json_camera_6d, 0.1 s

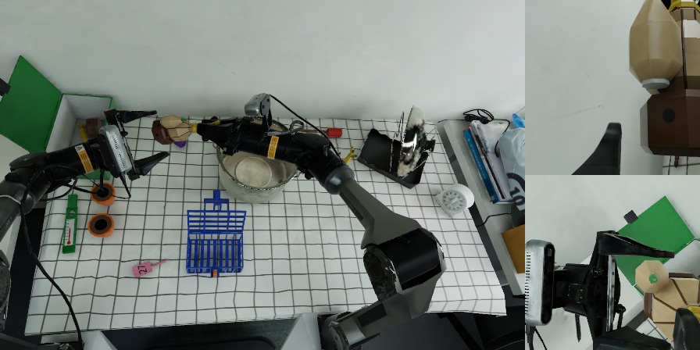R -114 -96 665, -96 -25 9, 20 -45 87, 15. L -220 -84 689, 79 -37 49, 18 90 39, 84. Camera 864, 16 -45 -88
{"right": {"position": [-0.114, -0.096, 0.665], "rotation": [0.171, -0.858, -0.485, 0.201, -0.452, 0.869], "gripper": 0.015}, "left": {"position": [-0.220, -0.084, 0.689], "rotation": [0.587, 0.221, -0.778, 0.179, 0.903, 0.391], "gripper": 0.084}}

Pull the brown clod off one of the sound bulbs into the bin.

{"right": {"position": [-0.114, -0.096, 0.665], "rotation": [0.173, -0.857, -0.485, 0.203, -0.451, 0.869], "gripper": 0.000}, "left": {"position": [-0.208, -0.093, 0.696], "rotation": [0.577, 0.234, -0.782, 0.187, 0.895, 0.406], "gripper": 0.085}}
